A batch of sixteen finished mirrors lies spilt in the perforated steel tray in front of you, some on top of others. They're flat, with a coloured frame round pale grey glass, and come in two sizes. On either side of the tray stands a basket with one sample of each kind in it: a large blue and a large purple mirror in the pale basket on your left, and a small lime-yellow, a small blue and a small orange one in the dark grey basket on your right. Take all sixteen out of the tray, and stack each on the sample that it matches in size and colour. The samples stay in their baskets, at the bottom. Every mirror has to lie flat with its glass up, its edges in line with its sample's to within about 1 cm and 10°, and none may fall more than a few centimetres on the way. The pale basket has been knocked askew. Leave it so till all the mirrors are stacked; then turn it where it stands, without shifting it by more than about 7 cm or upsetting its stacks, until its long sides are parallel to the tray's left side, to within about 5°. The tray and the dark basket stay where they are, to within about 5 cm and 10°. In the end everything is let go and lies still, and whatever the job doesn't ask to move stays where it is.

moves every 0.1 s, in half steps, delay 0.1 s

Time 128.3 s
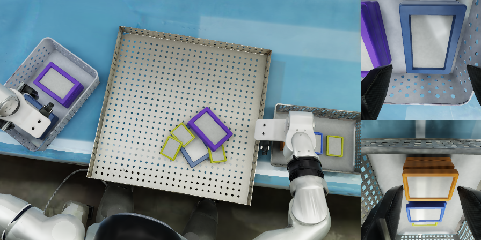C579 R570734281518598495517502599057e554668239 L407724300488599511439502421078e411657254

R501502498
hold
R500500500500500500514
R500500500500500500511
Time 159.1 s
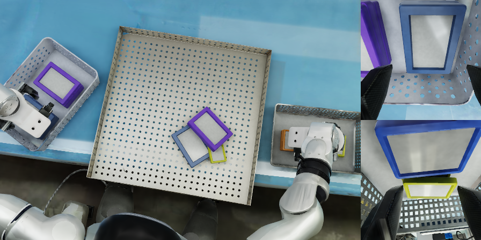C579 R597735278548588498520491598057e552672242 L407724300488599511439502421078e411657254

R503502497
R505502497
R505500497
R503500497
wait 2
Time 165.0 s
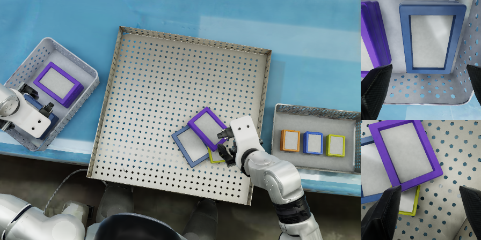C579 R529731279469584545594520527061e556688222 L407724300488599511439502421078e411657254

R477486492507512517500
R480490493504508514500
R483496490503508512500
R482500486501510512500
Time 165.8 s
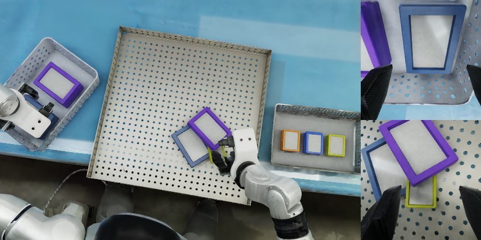C579 R525732275467580549594530514061e555692215 L407724300488599511439502421078e411657254

R486494495502502508500
R489492499
R489494499
R491496498
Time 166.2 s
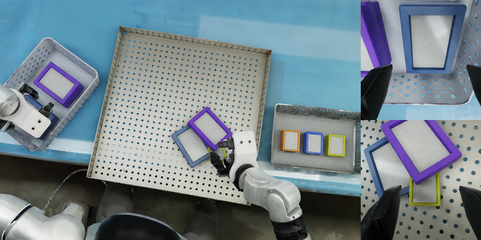C579 R525732274466580550594532513061e555693214 L407724300488599511439502421078e411657254

R493496498
R494496500
R496496499
hold
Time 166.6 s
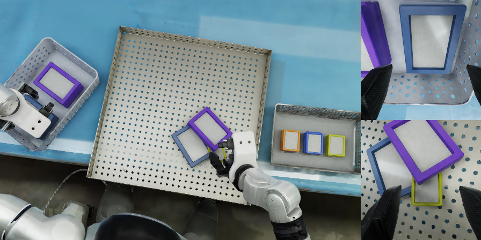C579 R524731274465579550593533513061e555693214 L407724300488599511439502421078e411657254

hold
hold
hold
R497518495
R492534492499500498500
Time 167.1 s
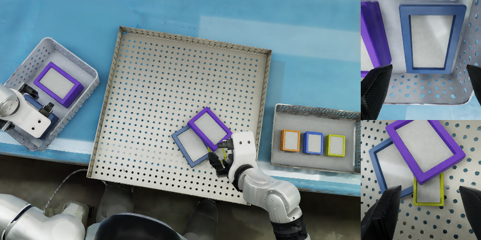C579 R523732274464579550593534513061e555693213 L407724300488599511439502421078e411657254

R490538492
R493532496
R493522498
R496516499
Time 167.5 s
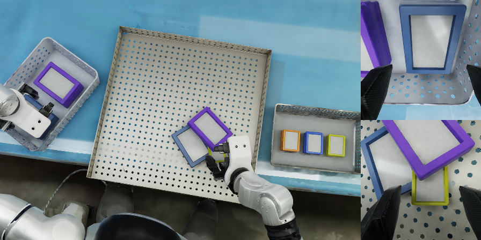C579 R522737273465579551594533513061e553696211 L407724300488599511439502421078e411657254

R498510499
R499508498
R499504498
R499504498
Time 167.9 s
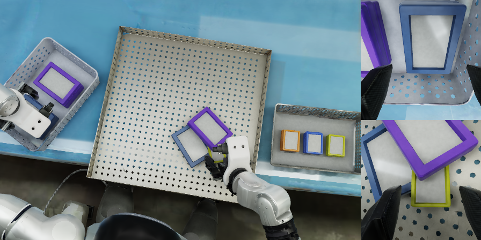C579 R522738273466579551594533513061e553696211 L407724300488599511439502421078e411657254

R499504498498498501461
R499504498498498501461
R499504498499500498476
R499502498499500498485
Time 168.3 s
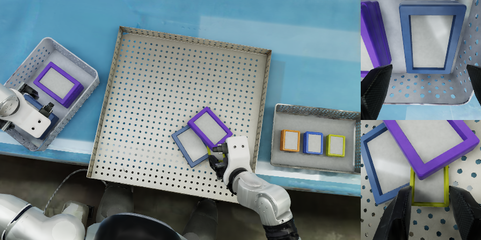C579 R522738273465579551593533513038e553696211 L407724300488599511439502421078e411657254

R499502498499500498485
R499502498500500500485
R498500494
R497498488
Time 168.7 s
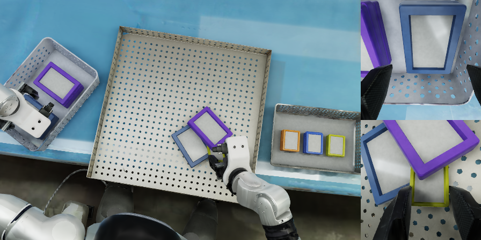C579 R522738273465579551594533513038e553696211 L407724300488599511439502421078e411657254

R498498484
R497496480
R497494480
R496492478
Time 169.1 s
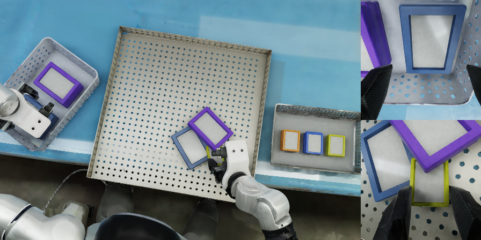C579 R521738270466579551594532513038e553696208 L407724300488599511439502421078e411657254

R494490479
R494488477
R494484479
R494480479
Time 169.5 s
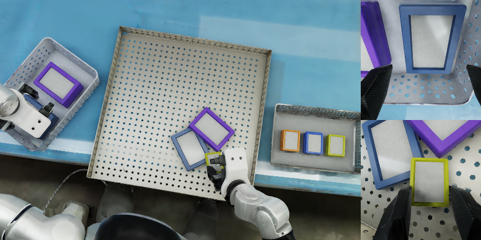C579 R520738265466580550594532513038e553695205 L407724300488599511439502421078e411657254

R497466490
R502456499
R503450503
R503450503
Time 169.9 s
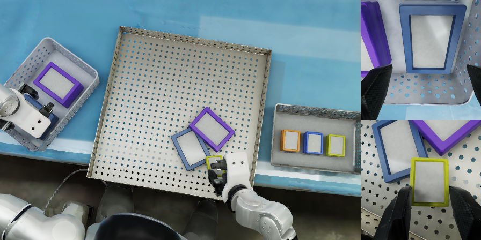C579 R521731264466579551594532513038e555693204 L407724300488599511439502421078e411657254

R499466502
R498484501
R498494501
R501496502
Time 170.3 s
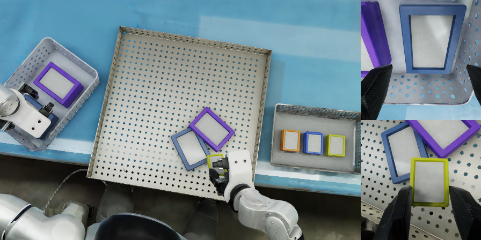C579 R521728264466579551594532513038e557690205 L407724300488599511439502421078e411657254

hold
hold
hold
hold
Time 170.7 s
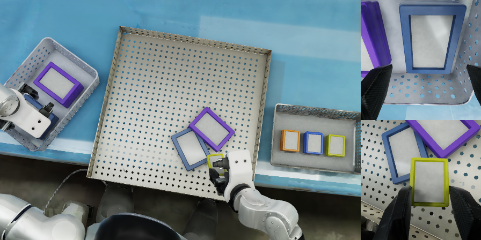C579 R521727264465579551594533513038e557690205 L407724300488599511439502421078e411657254

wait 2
R520498511503500497490
R542496524509500495490
R563494535512500491490
R572490539514502490490
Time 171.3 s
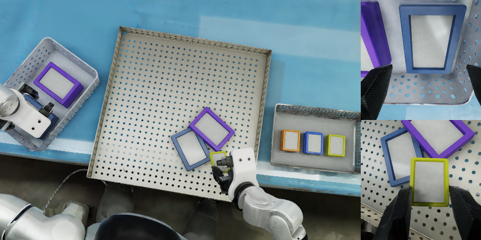C579 R525726267465577554594531515038e557689205 L407724300488599511439502421078e411657254

R576484536511502489490
R575480534510504491490
R575476532508506492490
R574476530509506494490
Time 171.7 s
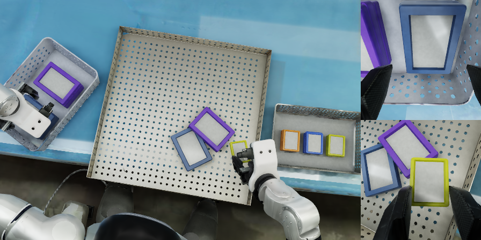C579 R537723273469575558595526516038e559685206 L407724300488599511439502421078e411657254

R576478529508506492490
R580480528508508492490
R581488524506510492490
R584500519502512493490
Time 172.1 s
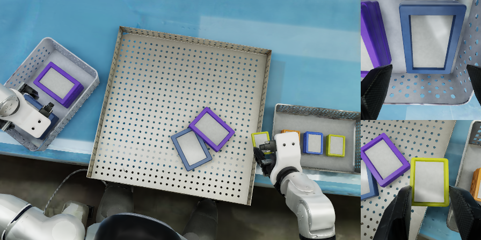C579 R550720277474574562597522514038e561681207 L407724300488599511439502421078e411657254

R585506516502512491490
R586510512502512491490
R585514508501512489490
R586514506501512489490
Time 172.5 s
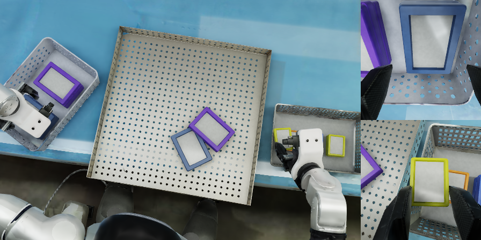C579 R563722279480575563598519507038e562679208 L407724300488599511439502421078e411657254

R588512503501512489490
R589512499499512490490
R588512495499512488490
R585512494499512488490
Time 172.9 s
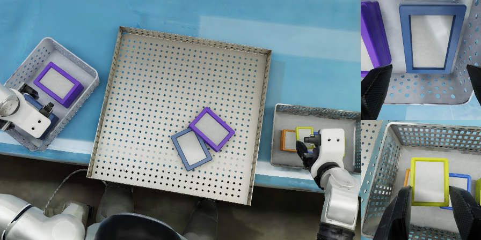C579 R577725280488576564599515501038e562679211 L407724300488599511439502421078e411657254

R559508495499508490490
R552508494500508492490
R548506493500508492490
R550504495500508492490
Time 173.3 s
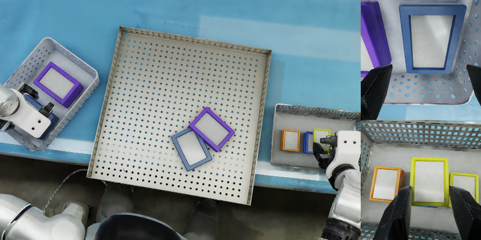C579 R586726279494576565599511496038e562678213 L407724300488599511439502421078e411657254

R538502494500506492490
R533502493500504494490
R528500495500504494490
R528500495498504494490
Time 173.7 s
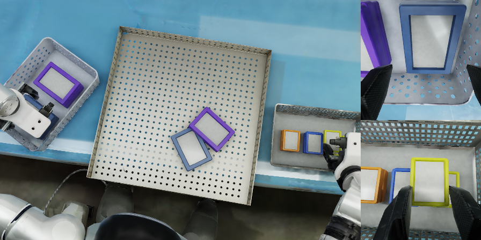C579 R592727278499576565599508492038e562679215 L407724300488599511439502421078e411657254

R524500498498502494490
R522500498499502496490
R524502496498504494490
R521502494498504494490
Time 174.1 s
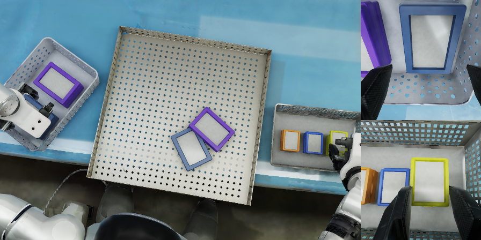C579 R595727277501576565599507491038e561679217 L407724300488599511439502421078e411657254

R515500496
R510498499
R506498500
R504498501
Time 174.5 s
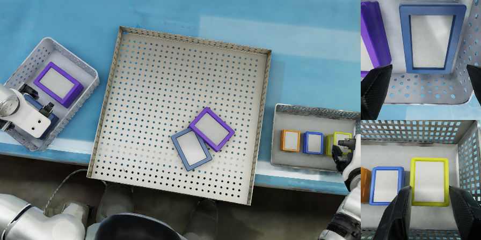C579 R596728277503576564599505490038e561679217 L407724300488599511439502421078e411657254

R504498501
R502496501
hold
hold
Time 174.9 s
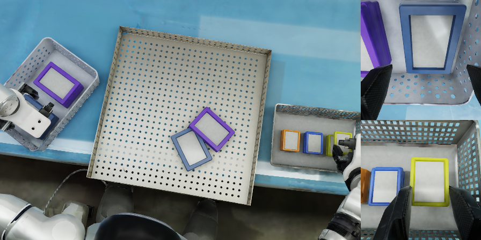C579 R596727277503576564599505490038e561679218 L407724300488599511439502421078e411657254

hold
hold
R503516497499500504490
R503534495499502511490
R505538495498502509490
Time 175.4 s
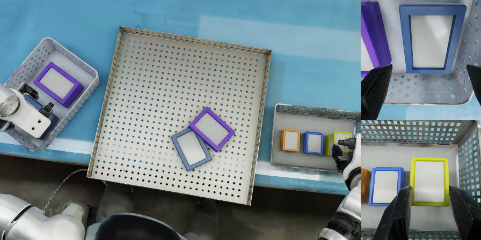C579 R597729278501576565599508490038e561679219 L407724300488599511439502421078e411657254

R504536491
R502526493
R499518498
R500510500
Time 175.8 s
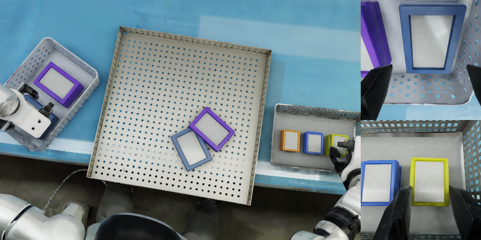C579 R597734277500577564599509489038e560681223 L407724300488599511439502421078e411657254

R498506501
R498504499
R496504501
R496504501500498500514
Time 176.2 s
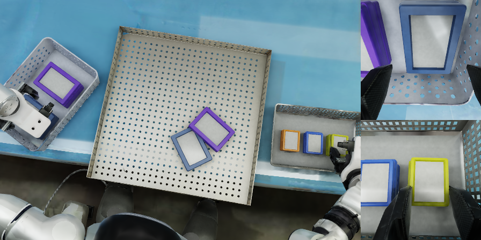C579 R597734277500577564599509489038e559681223 L407724300488599511439502421078e411657254

R498504501500500500514
R498502501500500500510
hold
hold
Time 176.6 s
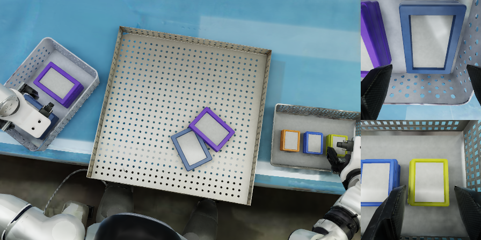C579 R597735277500577564599509490051e559681223 L407724300488599511439502421078e411657254

hold
R499492498
R499482498
R499464502
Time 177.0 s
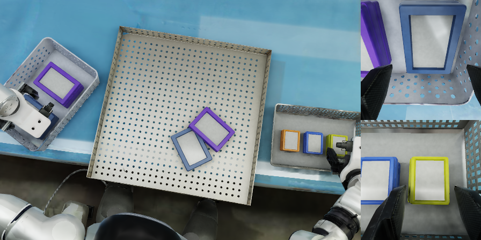C579 R597734276500578563599508490051e560680222 L407724300488599511439502421078e411657254

R500452506
R499450504
R499454502
R499470502
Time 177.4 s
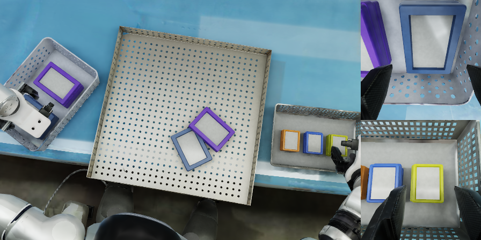C579 R597727276501578563599508490051e561678219 L407724300488599511439502421078e411657254

R499484502
R499492504
R503492503
R502492501
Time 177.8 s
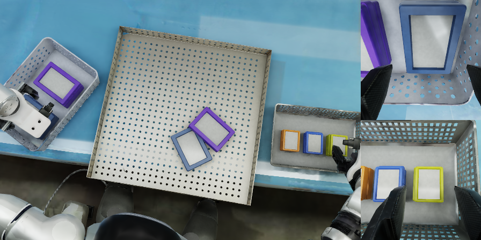C579 R597725276500578563599508489051e562677219 L407724300488599511439502421078e411657254

R502492501
R502494501
R502496501
hold
hold
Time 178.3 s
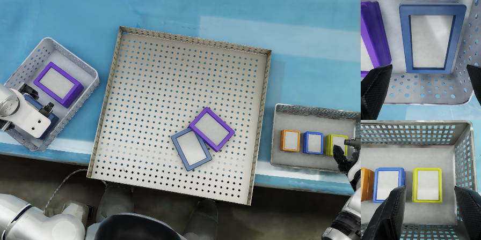C579 R597725276500577563599508489051e562676218 L407724300488599511439502421078e411657254

hold
R498496499 L525494500499506496500
R495492495 L550488501496512493500
R490490494 L575484503495516489500
R486490495 L584482504494516487500
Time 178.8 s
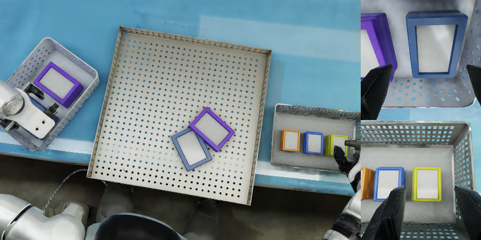C579 R597724275501577563599508489051e562676217 L414723300491599510434502425078e411657255

R484488496 L587484501494518485500
R484488494 L587484499494518485500
R484486494 L588490497494518487500
R484486494 L590494496494518487500
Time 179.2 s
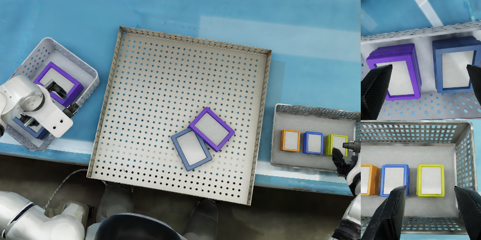C579 R595722274501578563599508489051e563675213 L429721300500600506427504432078e413657257

R486484493501500502506 L590500496493518489500
R486486493501500502506 L588504495494518491500
R485486492501500502506 L585508494495518491500
R485486492 L585510492496516493500
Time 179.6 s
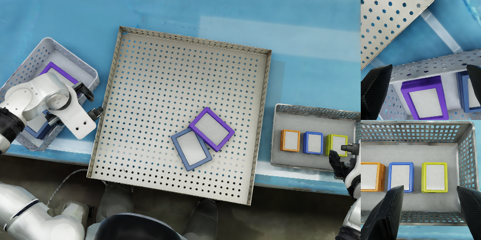C579 R593720272501578563599508489057e563673210 L444723298505600501420505441078e416659262

R486484493502500499505 L585510492496516493506
R486484493 L584510490497516495506
R484484494502500501505 L584510488497516495500
R484482494 L583510486498516494500
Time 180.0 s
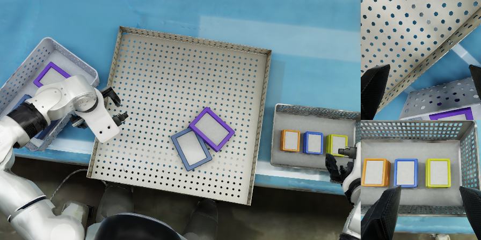C579 R590717270501578563599508489063e563671206 L458726296508600497414505449083e422662267

R486484493502500501505 L583508484499516496500e538526525
R486484493 L583508484501516498500e542526524
R486484493502500499505 L583506484504516499500
R486484493 L578506483504516499500
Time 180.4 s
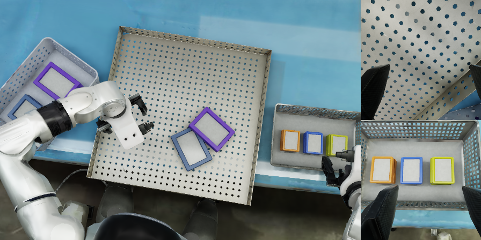C579 R588715268501578563599508489069e563669203 L473729292509599494410505457083e430667272

R486484493502500501505 L577504479504516501500
R486482493 L577506477504518501500
R488482493502500501505 L574506476507518502500
R488482493 L574506474507516502500
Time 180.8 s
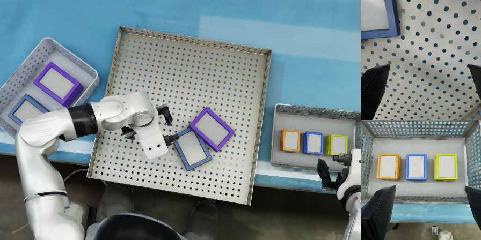C579 R586713266500578563599508489075e562667201 L487731286508599493405505468083e440670275

R488484493502500499505 L571504473509516504500
R488484493 L569502471510516506500
R493486498 L543500484509510504500
R496488499 L538498488509508502500
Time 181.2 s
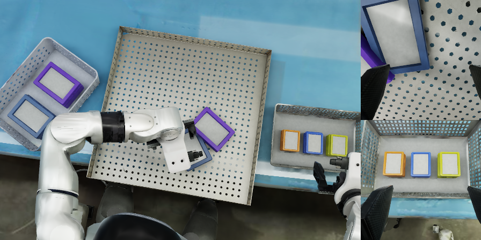C579 R584711265500578563599508490079e562666198 L499732280505600496403504478083e451672276

R495490497 L538498486509510502500
R494494493 L544496480509512502500
R497494497 L532496487507508502500
R497494497500502500506 L525496491507506502500
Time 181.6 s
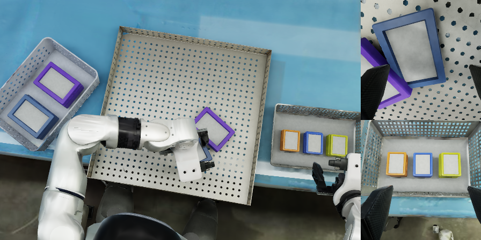C579 R583710265500577563599508490079e562666197 L505733276503600498402503483083e457672276

R499498496501502502506 L523496492506506500500
R499498496 L523494492506506500500
R499498496 L521494492506506500500
R498500494 L519494493506506500500
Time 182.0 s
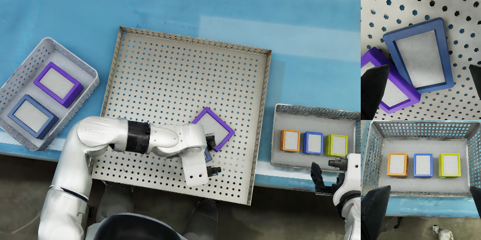C579 R582709264501577563599507490084e562666197 L508733275502600500401502485083e461673275

R497500495 L517496493506506500500
R497500497 L519496493506506500500e522486496
L515494496504504499500e520484497
R501502496 L510494497
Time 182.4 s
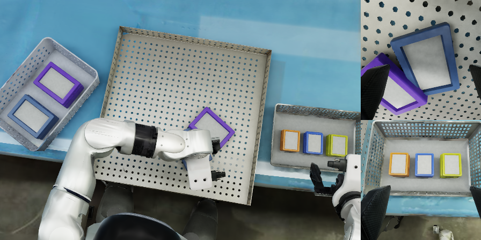C579 R582709264500577564599508490084e562666197 L510733274501600503401501488083e463672274

L505498495
L506496498
L506494498
L506494498
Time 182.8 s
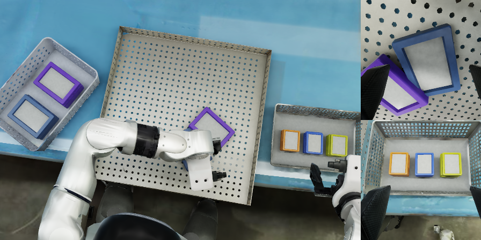C579 R582709264500577564599508490084e562666196 L510733273501600502401501487083e464671274

L506496498
L503498497
hold
hold
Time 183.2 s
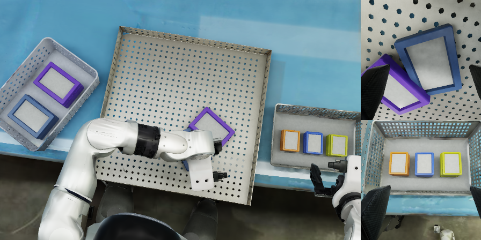C579 R582709264500577564599508489084e561666196 L511733273501600503401502488083e465671274

hold
hold
L502516499503502503500
L504534499
L501542502
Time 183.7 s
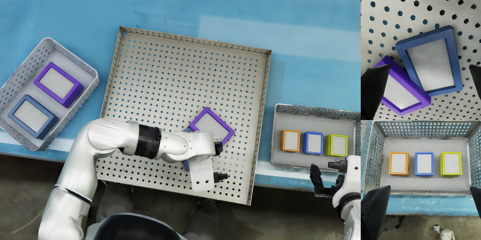C579 R582709264500577564599508489084e561666196 L512734272501600503401501489083e465672274

L495540505
L495528503
L497520503
L496512501
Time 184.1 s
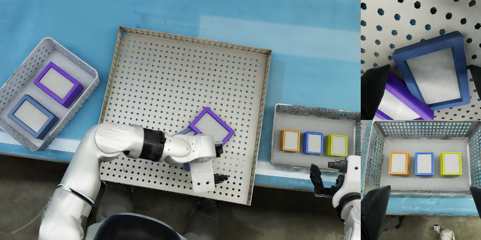C579 R582709264500577564599508489084e561666196 L512739273501600504401501488083e467674273

L496508501
L496506499
L496506499
L496506499499500504468
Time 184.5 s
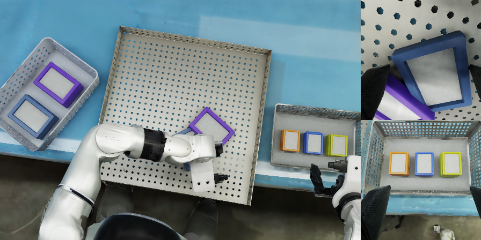C579 R582709264500577564599508489084e561666196 L512739273501600504401501488083e467675272

L496506501499500504468
L496504501501500502481
L496504499500500500482
L496504499500500500482
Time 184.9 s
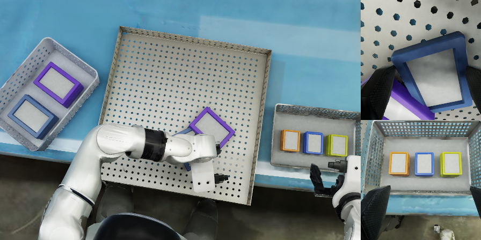C579 R582709264500577564599508489084e561666196 L512740273500600504401500489070e467675272

L496504499
L489504499
L485504500
L481502499
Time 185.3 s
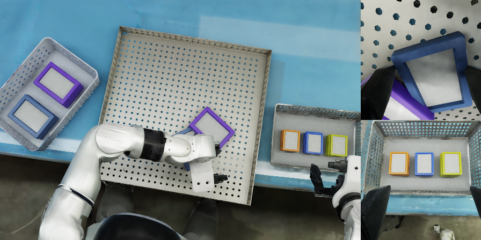C579 R582709264500577564599508489084e561666196 L511740273501600504401501489070e466675273

L479502497
L474502497
L474500495
L471496493
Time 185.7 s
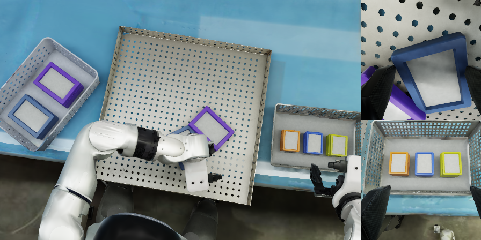C579 R582709264500577564599508489084e561666196 L507740273501600504401501488070e463674274

L473492493
L484476494
L497464495
L505452497
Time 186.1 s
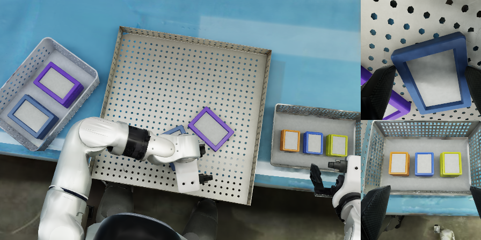C579 R582709264500577564599508489084e561666196 L503737273499600504401499489070e459672275

L509446495
L507462496
L507478496
L506488498
